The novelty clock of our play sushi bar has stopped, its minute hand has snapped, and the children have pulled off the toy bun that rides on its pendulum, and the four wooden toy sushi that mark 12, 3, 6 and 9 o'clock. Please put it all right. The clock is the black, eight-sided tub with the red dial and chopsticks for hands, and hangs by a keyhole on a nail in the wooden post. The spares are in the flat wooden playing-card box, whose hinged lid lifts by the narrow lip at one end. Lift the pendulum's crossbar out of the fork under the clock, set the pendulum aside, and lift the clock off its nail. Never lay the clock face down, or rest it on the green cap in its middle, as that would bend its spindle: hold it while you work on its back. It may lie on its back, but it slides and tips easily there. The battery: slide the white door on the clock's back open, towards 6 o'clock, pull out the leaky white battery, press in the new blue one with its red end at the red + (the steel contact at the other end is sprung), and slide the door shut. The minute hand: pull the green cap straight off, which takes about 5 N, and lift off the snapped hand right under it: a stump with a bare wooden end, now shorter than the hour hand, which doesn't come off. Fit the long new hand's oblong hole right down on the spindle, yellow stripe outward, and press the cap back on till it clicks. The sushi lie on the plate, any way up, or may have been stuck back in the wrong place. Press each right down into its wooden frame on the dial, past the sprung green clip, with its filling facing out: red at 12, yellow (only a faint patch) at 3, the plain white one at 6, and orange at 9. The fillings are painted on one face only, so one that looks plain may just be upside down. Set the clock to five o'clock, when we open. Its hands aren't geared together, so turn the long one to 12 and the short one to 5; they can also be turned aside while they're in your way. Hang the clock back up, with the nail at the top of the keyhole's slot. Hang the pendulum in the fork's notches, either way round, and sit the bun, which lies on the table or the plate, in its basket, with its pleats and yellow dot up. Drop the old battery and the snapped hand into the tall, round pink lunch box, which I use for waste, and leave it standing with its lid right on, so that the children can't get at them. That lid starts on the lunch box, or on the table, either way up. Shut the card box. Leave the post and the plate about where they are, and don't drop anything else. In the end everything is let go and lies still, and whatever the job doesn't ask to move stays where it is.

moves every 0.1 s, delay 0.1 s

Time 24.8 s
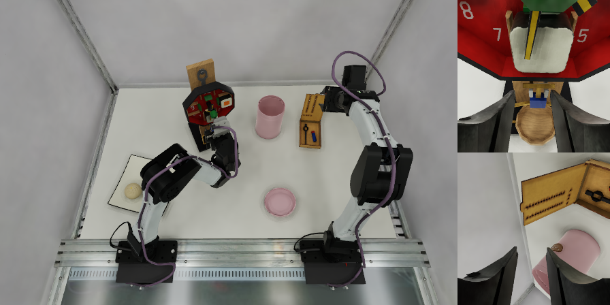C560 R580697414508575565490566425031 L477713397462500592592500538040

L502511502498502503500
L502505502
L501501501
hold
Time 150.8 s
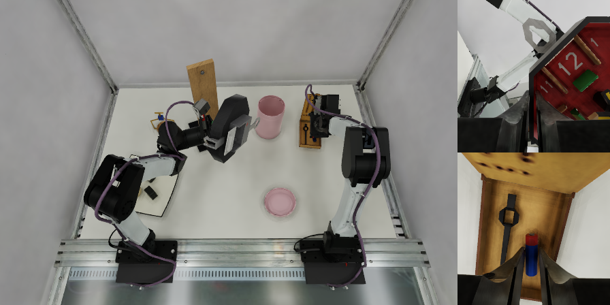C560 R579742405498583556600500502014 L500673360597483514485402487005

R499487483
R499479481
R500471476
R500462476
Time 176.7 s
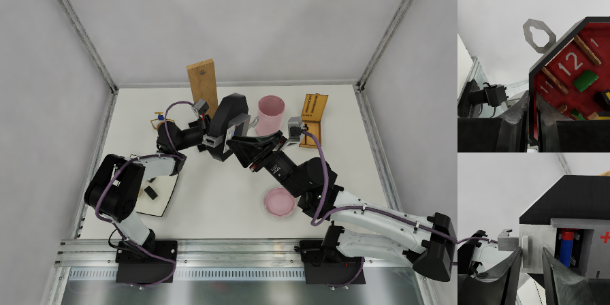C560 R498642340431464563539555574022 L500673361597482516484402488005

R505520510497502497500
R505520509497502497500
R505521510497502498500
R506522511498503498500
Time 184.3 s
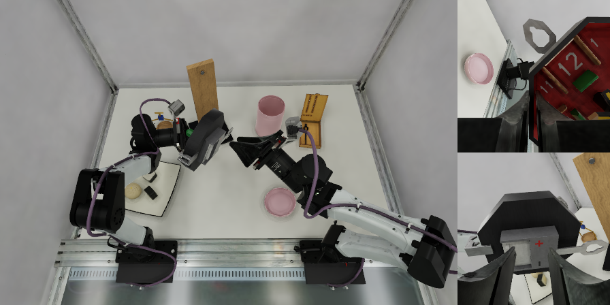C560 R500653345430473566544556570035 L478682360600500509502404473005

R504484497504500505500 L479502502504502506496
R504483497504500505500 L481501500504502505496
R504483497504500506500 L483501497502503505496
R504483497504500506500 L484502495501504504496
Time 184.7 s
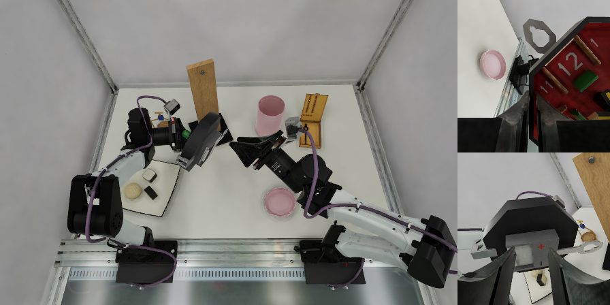C560 R499653345430474566544556570035 L473685362599507511510406467005

R504483497504500506500 L485501493501504503496
R504483497504500506500 L485500492500504502496
R504482497504500506500 L486500491499504501496
R504483497504500506500 L488498492498504499496
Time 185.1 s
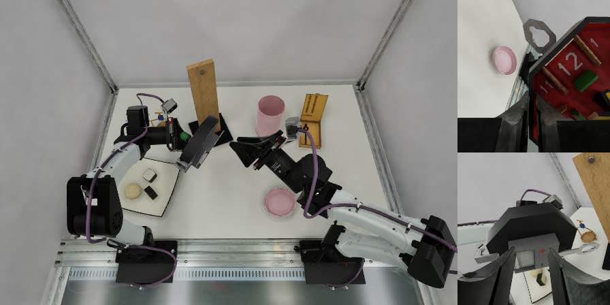C560 R499653345430474566544556570035 L470686362599513510516409462005

R504483497504500506500 L489499493497504499496
R504482497504500506500 L488502494496504499496
R504482497504500506500 L489500495495503498496
R504482497504500506500 L491498495494502497496
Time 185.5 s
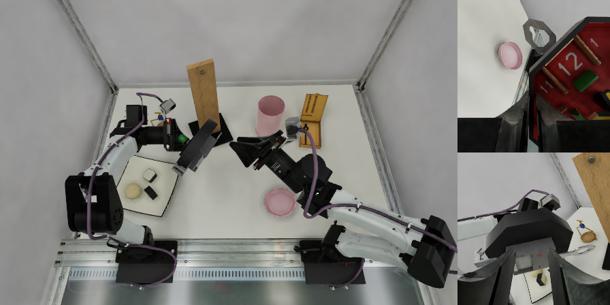C560 R499653345430474566544556570035 L469687362598516508518411458005

R504483497504500506500 L493496493493501496496
R504483497504500506500 L495494495493501495496
R504483497504500506500 L496492497494501495496
R504483497504500506500 L496491499494500495496
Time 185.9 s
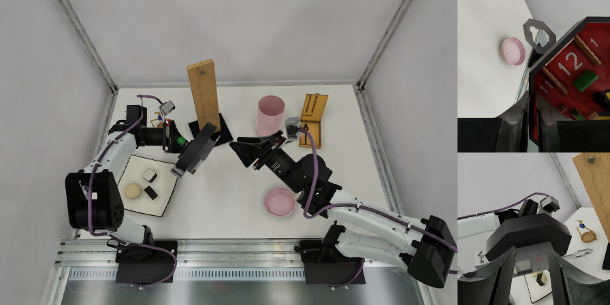C560 R499653345430474566544556570035 L467688360598518507519411458005

R504483497504500506500 L496491500494500495496
R504484498504500505500 L496491500493500494496
R504487498503500504500 L496491499493500494496
R503490498502500503500 L496491499493500494496
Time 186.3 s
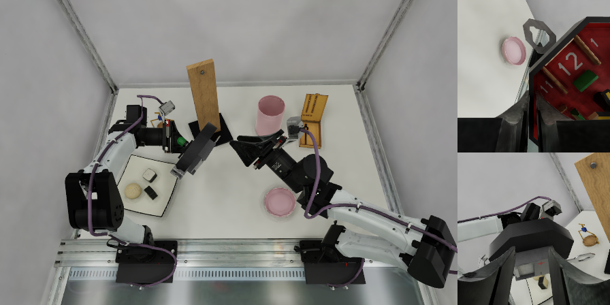C560 R500651345430470565542556571035 L467688360598518507519412457005

R502493498 L496491499493500494496
R501494499 L496491499493500494496
R501495499 L496491499494500494496
R501495499 L497491499494501494496
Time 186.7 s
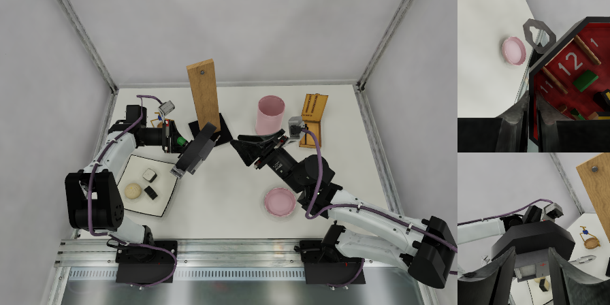C560 R500650345431469565542556571035 L467688361598518508520411459005

R501495499 L499491498495502494496
R501495499 L501491496496502494496
R501495499 L501491495496502494496
R501495499 L501491495497502494496
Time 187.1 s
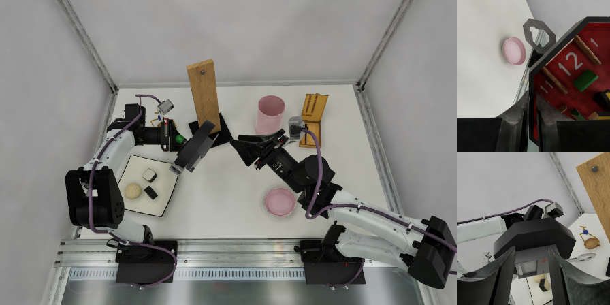C560 R500650345431469565542556571035 L466688362598519508520411460005

R501495499 L501491495497502494496
R501495499 L501491495497502494496
R501495499 L502491495497502494496
R501495499 L502491495497502494496
R501495499 L497493495498502496496
R501495499 L493495495500503498496
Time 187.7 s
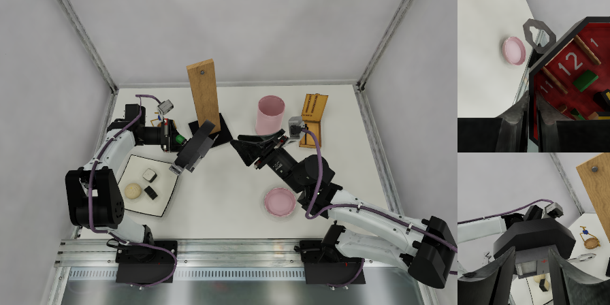C560 R500650345431469565542556571035 L466688362598519508520411460005

R506489495502500503500 L485498496502503501496
R511482492503500505500 L479503495503504505496
R511483492503500504500 L473510492505504510496
R509489495502500503500 L470515489507505515496
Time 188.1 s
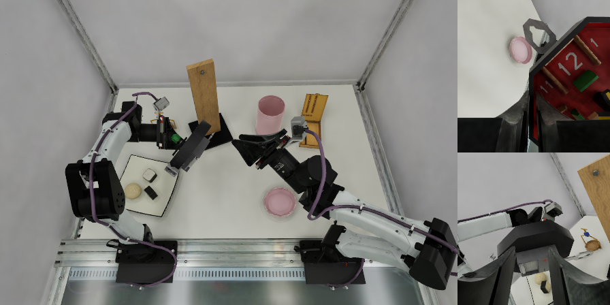C560 R502646343432465564540556573035 L460689364597523508524416452005

R504498498 L471517487509506518496
R501504500 L473517487510507520496
R508504497 L478517489510507520496
R515502493499500498500 L481517490509507521496
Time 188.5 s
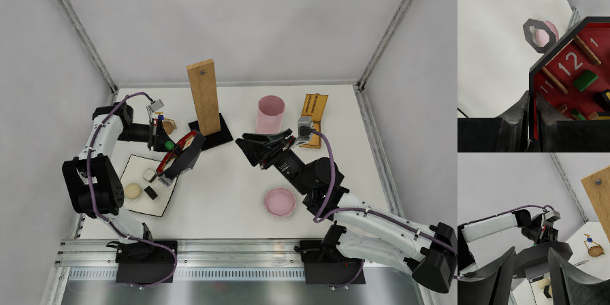C560 R504644342433463564539555574035 L452695364591541508537430439005

R524502489498500498500 L486515492510506521496
R527507488497500496500 L490512493513505522496
R526515488495499494500 L498510495515506522496
R524522488493498492500 L504512493515506522496
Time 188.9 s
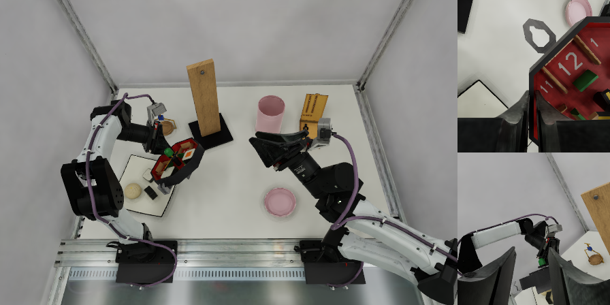C560 R515636337437455563538553576035 L447699365581558511547449428005

R513533495491498487500 L513516494512505522496
R501545502488498482500 L516519496511503522496
R492552507486498479500 L523520500512501522496
R492551508486498478500 L529519503513500522496
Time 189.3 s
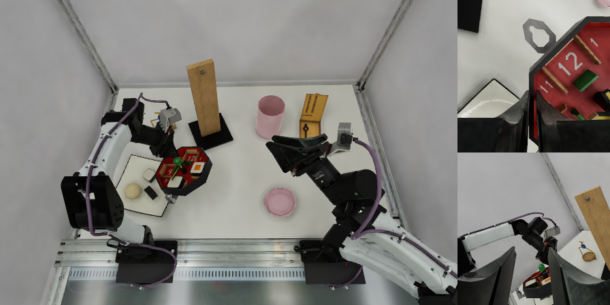C560 R520638335435460565541553574035 L452703364570570513548467419005

R495546506488499478500 L535517505513499520496
R497541505490500478500 L537514508512498517496
R497538503491501478500 L536513510512496515496
R496539503491501478500 L536512511509494511496
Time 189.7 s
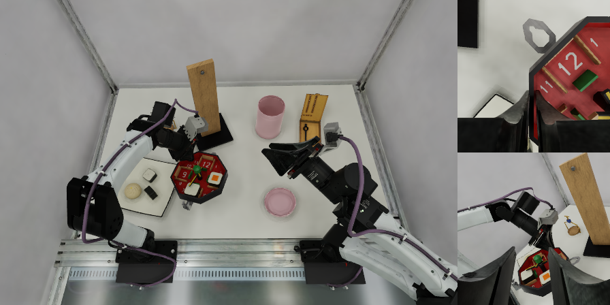C560 R520649337430481568552552568035 L467708363556581518546489412005

R495540504491501478500 L538514511506493507496
R494541505490502477500 L540517511503493504496
R496534504492502482500 L529513512502493503496
R496535505492503480500 L531511513503494501496
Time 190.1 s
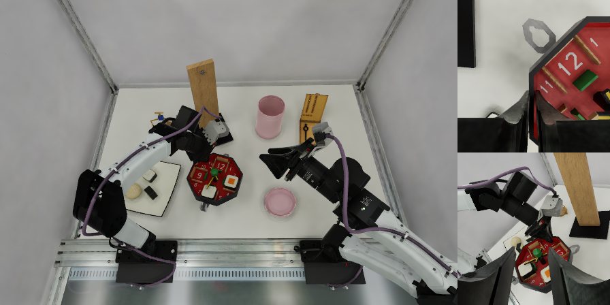C560 R518657337428496569560547565035 L477713363550584521547494412005

R496538505492504478500 L535507515504495499496
R497532504493504480500 L532503516505495498496
R495537505492504477500 L524506514505496498496
R497540505491506475500 L514509511505496498496
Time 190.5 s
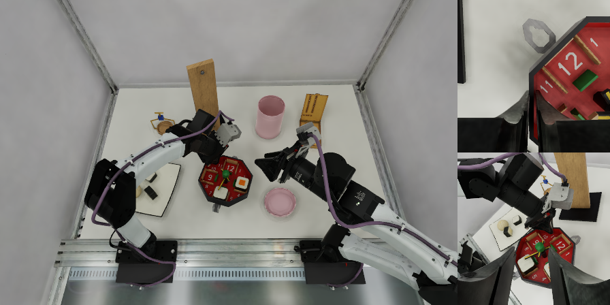C560 R516665338429512569567540562035 L485718364548586520548494413005

R495543504491506472500 L508512511505497498496
R494546503490506470500 L505519509504497498496
R496548503490507468500 L502526505503498499496
R498546503491507468500 L501529502
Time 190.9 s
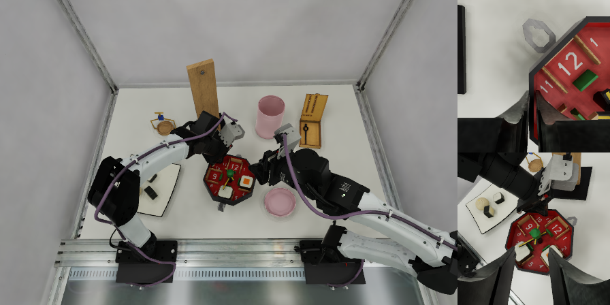C560 R511675339436534568577529557035 L487721366549584523549496413005

R499543501492507470500 L502520504502498500496
R502540499493506473500 L503511505503498499496
R505534498494506477500 L503504506503498499496
R508521499497506484500 L502502505503498499496
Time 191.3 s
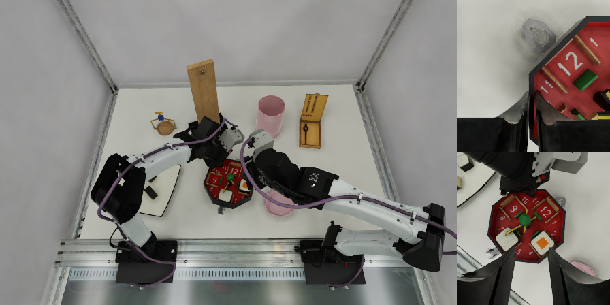C560 R507689339452559565584509554035 L487726366549584523549495413005

R508517500498505489500 L501503503502498500496
R508515500499505492500 L501503502
R507515500499504494500 L501503502
R506517499499504493500 L501503502
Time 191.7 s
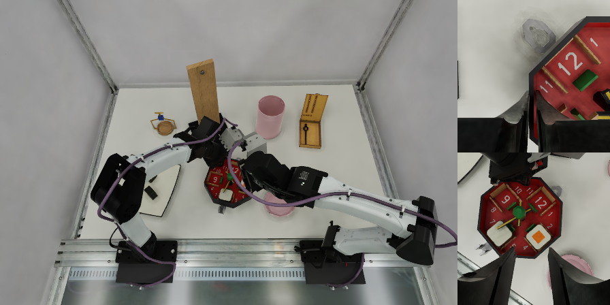C560 R507692339457562565585505552035 L487726366549584523549496413005

R506518498498504493500 L501503502
R506520498498504493500 L501503502
R507521498498504493500 L500503502
R508520498498503494500 L500503501
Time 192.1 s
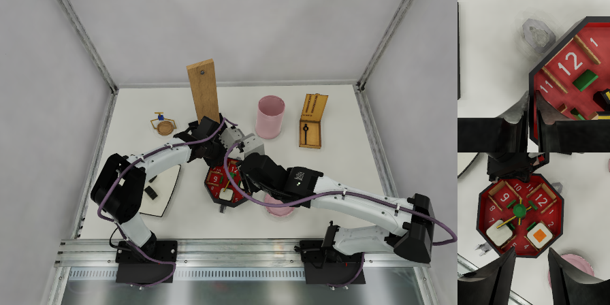C560 R507694339458564565586503552035 L487726367549584525550496413005

R508518498499503494500 L500503500
R508516498499503494500 L500502500
R508514499499503495500 L500502500
R507513499499503495500 L499502500
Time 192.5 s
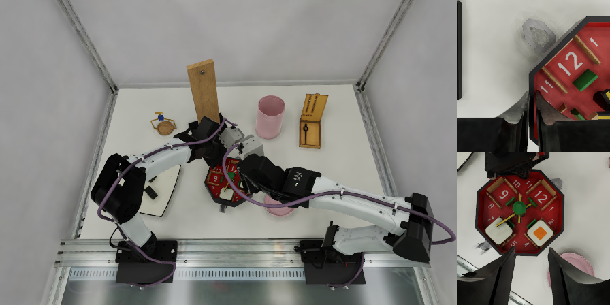C560 R507695339460564565586502551035 L487726367549584526551497414005

R508513499499503496500 L500502499
R508512499499503496500 L500502499
R508512499499503496500 L500502499
R507512499499503496500 L500502499
R507512499499503496500 L500502499
R508512499499503496500 L500502499
R508512499499503496500 L500502499
R508512499499503496500 L500502499
R507512499499503496500 L500502499
R507512499499503496500 L500506499
R507511499499503496500 L500509500501500499496
R506510499500502496500 L500512500
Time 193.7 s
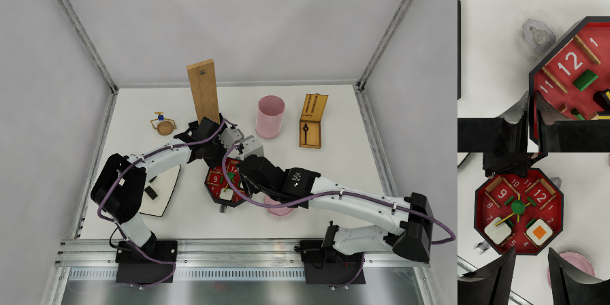C560 R507696339460565565586502551035 L487727367549584526551497414005

R506510499500502496500 L500513501
R506510499500502496500 L502510502502500498496
R505509499500502496500 L503508503502501497496
R505508499499502496500 L503506503502501497496
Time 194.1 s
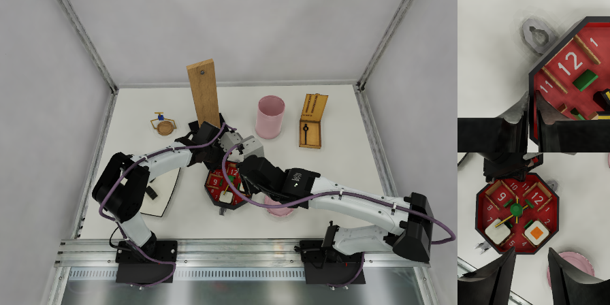C560 R507697339461565565586501550035 L486731366548584526551497414005

R505508499499501496500 L503505503502501497496
R505508499499501497500 L504506502502501497496
R505507499499501497500 L503505501502501497496
R505507499499501497500 L503503501
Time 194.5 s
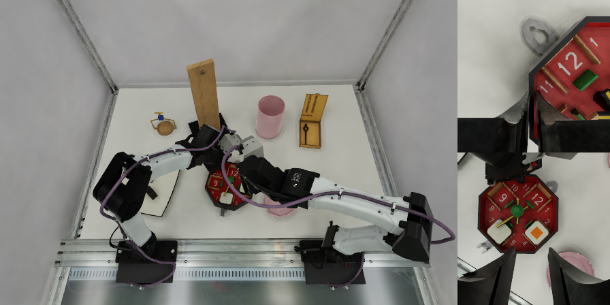C560 R507697339461565565586501550035 L487734366550582527551498414005

R505507499499501497500 L503500502
R505507499499501497500 L503500501
R505507499499501497500 L502500500
R505507499499501497500 L502500500
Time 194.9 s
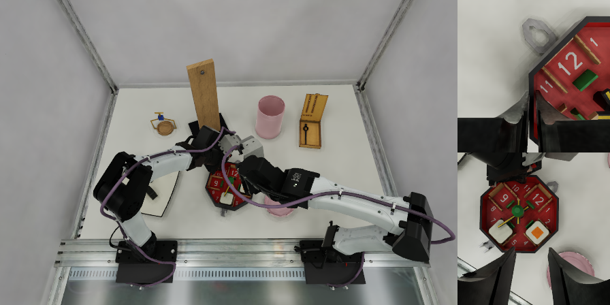C560 R507697339461565565586501550035 L487734367550582528551498414005

R505507499500501497500 L502499500
R505506499500501497500 L502499500
R503504500 L502499500
R502501500 L502499499
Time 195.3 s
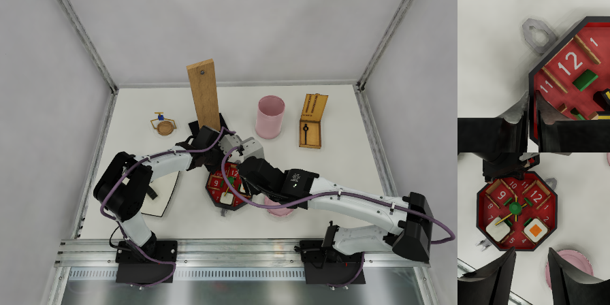C560 R508698338463566565587500550035 L487734367550582528551498414005

L502499500
L502499500
L502499500
L502499499
L501499500
L500498500500500500496
hold
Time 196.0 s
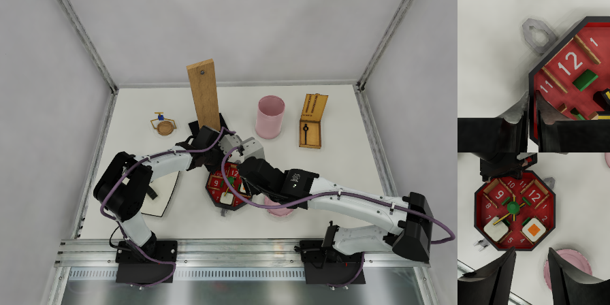C560 R509699338464566566587499549035 L487734367550582528551498414005

hold
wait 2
R490506506
R482513512
R466518523
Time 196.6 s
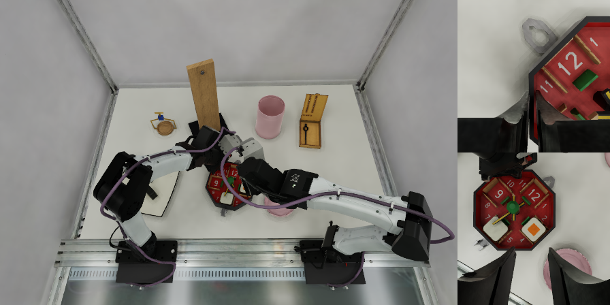C560 R508701339466568565587497549035 L487734367550582528551498414005

R452516533501500503500
R455514531502500506500
R462509528503500509500
R475498519504499510500
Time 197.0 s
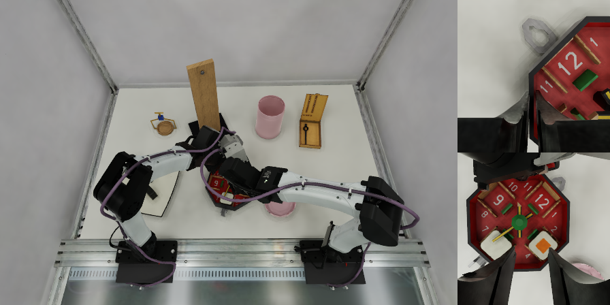C560 R499712344470572563587494549035 L487734367550582528551498414005

R483491513504498509500
R489491509503498507500
R492493507502498505500
R495494506501498504500
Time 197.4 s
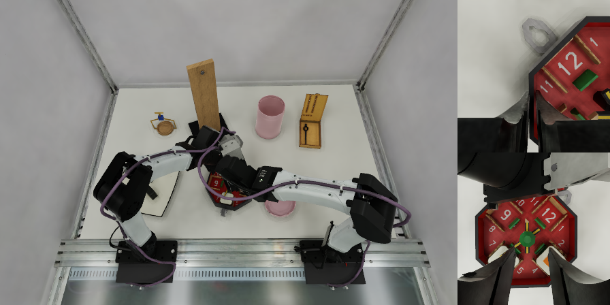C560 R495712347466568565588497548035 L487734367550582528551498414005

R496495505500498503500
R496496505500498503500
R496496504500498503500
R496496504500498503500
R496496504500498503500
R496496504500498503500
R496496504500498503500
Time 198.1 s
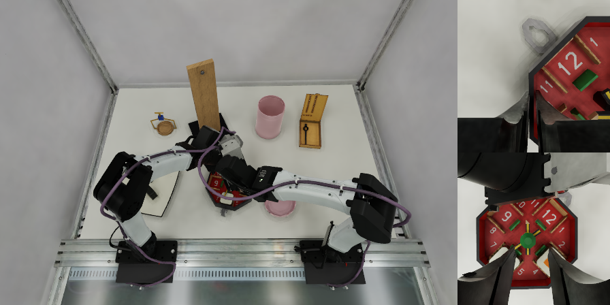C560 R495712347466568565588497548035 L487734367550582528551498414005

R496496504500498503500
R497497502
R497497501
R498498500
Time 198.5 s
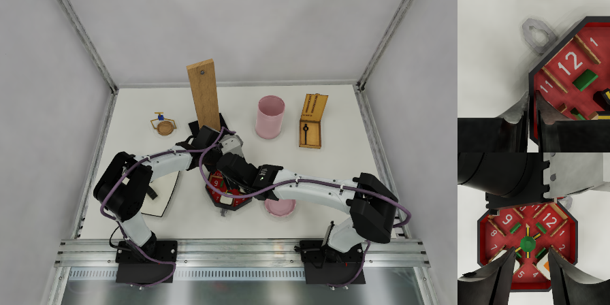C560 R494711348464567565587499549035 L487734367550582528551498414005

R499498500
R499498500
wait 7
R499508499
R498515498
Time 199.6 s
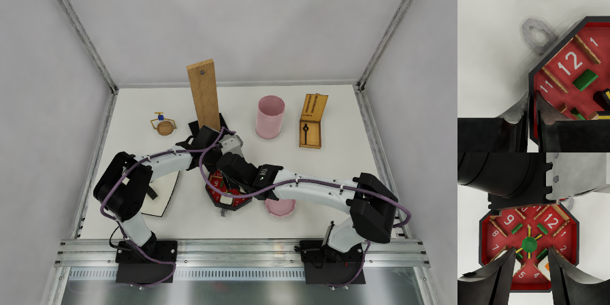C560 R494711348463567565587499550035 L487734367550582528551498414005

R497520497
R497522497
R495520497
R496518498
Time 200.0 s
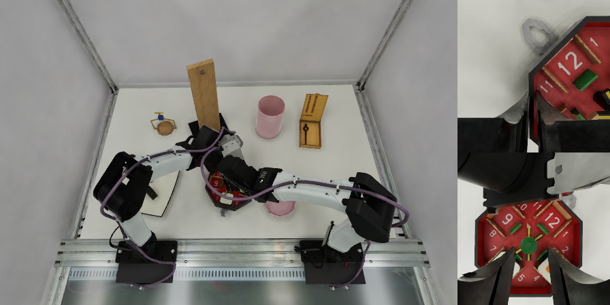C560 R494716348463567565587500550035 L487734366550582528551498414005

R497514498
R497512498
R497513497
R498514497
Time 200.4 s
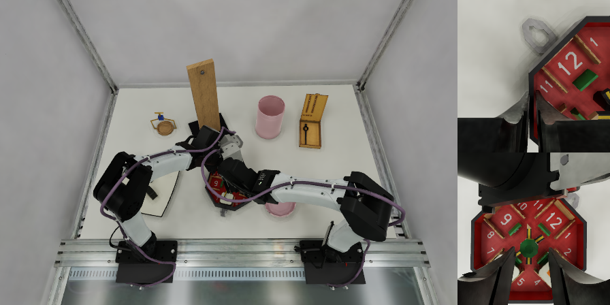C560 R494719348463566565587500550035 L487734366550582528551498414005

R498516496
R498513496
R498509497
R498506497
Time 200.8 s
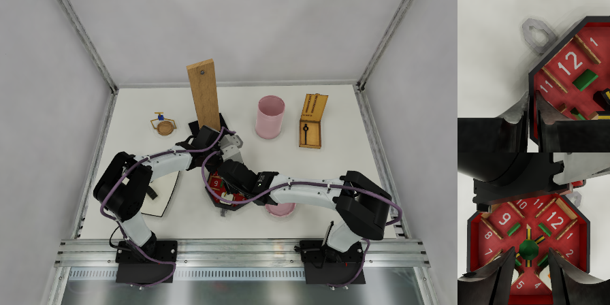C560 R494721348463566565587500550035 L487734366550582528551498414005

R498505496
R499506496
R499506496
R499506496
R499506496
R499506496
R499506496
R500506496
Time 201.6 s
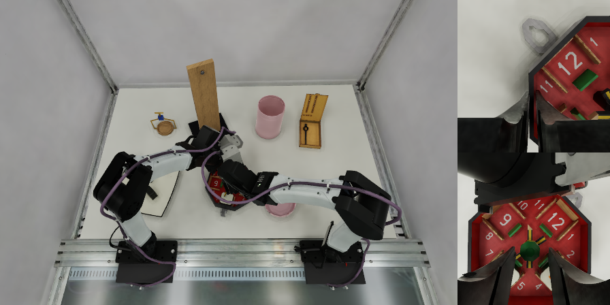C560 R493721348462566565586500550035 L487734366550582528551498414005

R501504498
R502502500
R502500501
hold
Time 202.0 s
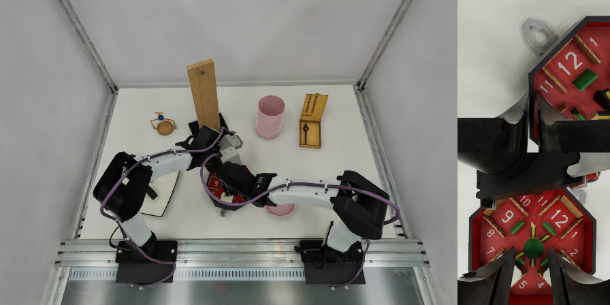C560 R493722347463567564587500550035 L487734366550582528551498414005

hold
R501500501
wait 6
R501500501501500499465
R501500501500500500465
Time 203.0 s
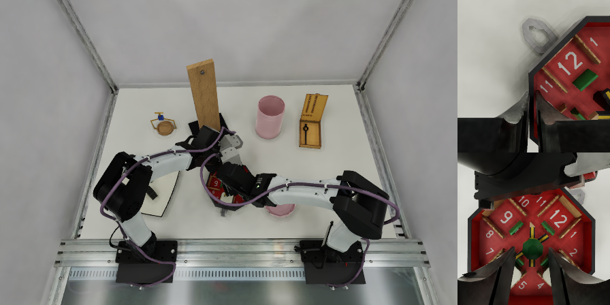C560 R493722347463567565587499550030 L487734366550582528551498414005

R500500500500500500476
R500500500500500500478
R500500500500500500478
R500500500500500500478
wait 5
R500499500
R495484503502500504490
R490469505504500507490
R491471505503500507490
R492472504503500506490
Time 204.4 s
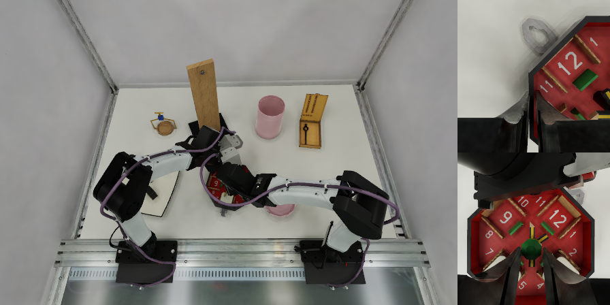C560 R493722347464567565587499549023 L487734366550582528551498414005

R492473504503500506490
R492475504503500506490
R493475503503500506490
R493475503502500505490
R494473503502500505490
R494473503502500505490
